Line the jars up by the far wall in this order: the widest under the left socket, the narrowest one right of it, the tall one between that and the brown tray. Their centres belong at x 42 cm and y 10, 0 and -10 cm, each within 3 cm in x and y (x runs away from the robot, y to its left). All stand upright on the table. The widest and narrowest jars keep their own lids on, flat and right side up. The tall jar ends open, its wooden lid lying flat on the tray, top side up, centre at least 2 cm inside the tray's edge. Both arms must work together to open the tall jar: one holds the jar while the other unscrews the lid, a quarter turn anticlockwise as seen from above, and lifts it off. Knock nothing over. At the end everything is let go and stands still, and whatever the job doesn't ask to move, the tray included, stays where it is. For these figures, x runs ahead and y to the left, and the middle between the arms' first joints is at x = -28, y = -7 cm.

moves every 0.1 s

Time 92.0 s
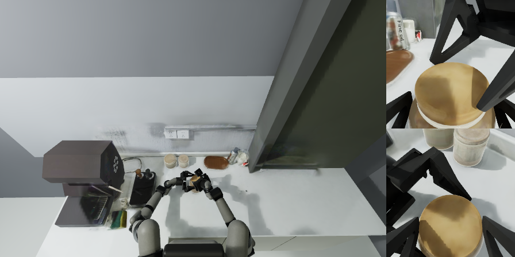C546 R509780394450561561577499564068e570763291 L511787393599512506506501400089e436746311

R498501498500487501490 L501503497
R498501498500489501490 L501503497
R498501498500493500490 L501503497
R498501498500495500490e511491505 L501503497
R498501498e508494504 L501503497
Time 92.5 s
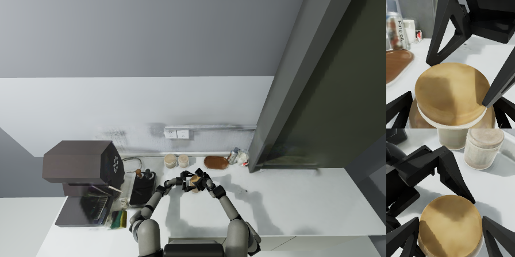C546 R509780394441561554567498575068e577759294 L511787393599512507507501400089e436746311

R498501498 L501503497
R498501498 L501503497
R497501498 L501503497
R497501498 L501503497
R498501498 L501503497
R498501498 L501503497
R498501498 L501503497
R498501498 L501503497
R498501498 L501503497
R498501499 L501503497
R498501498 L501503497
R498501498 L501503497
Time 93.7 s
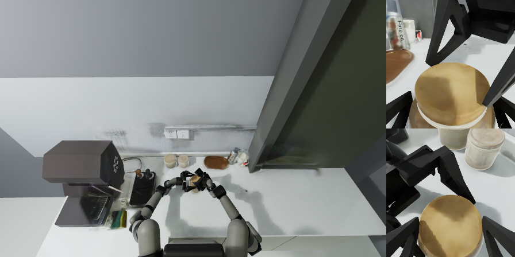C546 R509780394441561553566498575068e578758294 L511787393599512507507501400089e436746311

R498501499499500500514 L501503497
R498502499499500500510 L501503497
R498501500499500501508 L501503497
R502499502 L501503497
R502498502 L501503497
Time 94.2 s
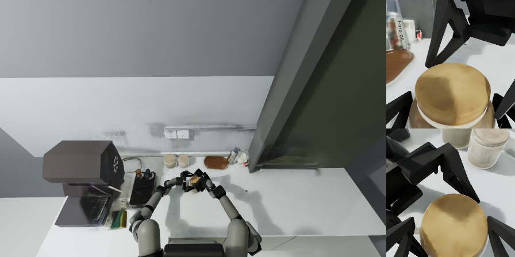C546 R508781393440561552565499576078e578758294 L511787393599512507507501400089e436746311

R502498502 L501503497
R502498502 L501503497
R502498502 L501503497
R502498502 L501503497
R502498502 L501503497
R501499501 L501503497
L501503497
L501503497
L501503497
L501503497
L501503497
L501503497
R501501502 L501503497
R502502503 L501503497
R502501503 L501503497
R502501502 L501503497
R502501502501500499475 L501503497
R502501502501500499475 L501503497
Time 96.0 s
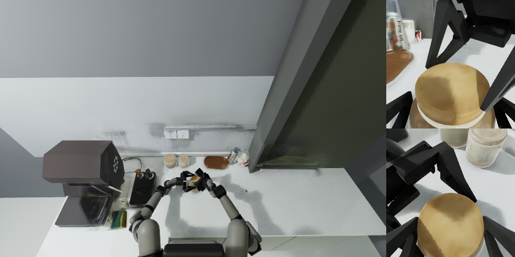C546 R509782394440561552566500575068e578758294 L511786393599512506506501400089e436746311

R501500501501500499485 L500503498
R500500501501500499485 L500503498
R500499501501500499485 L500503498
L500504498
L500503498
R500499501501498500490 L500503498
R500499501501497500490 L500503498
R499500500501494500490 L500503498
R499500500501492500490 L500503498
R499501500500489500490 L500503498
